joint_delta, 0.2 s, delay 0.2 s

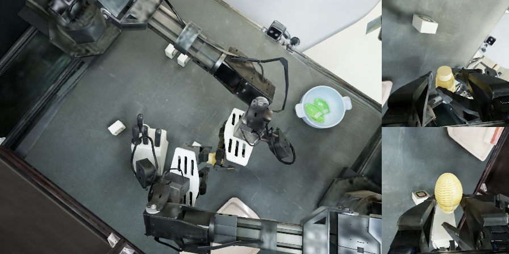R joints 2 38 -28 -35 77 -9, 104 73 122, 57 9 -82, 77 29 57, 33. L joints 32 36 -22 -33 101 5, 120 49 128, -65 6 -76, -69 -46 56, 50. Camera 159 27 763, -12 -8 -99, -58 81 0

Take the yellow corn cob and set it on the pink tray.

R500500500500500500490 L498497511500492503501
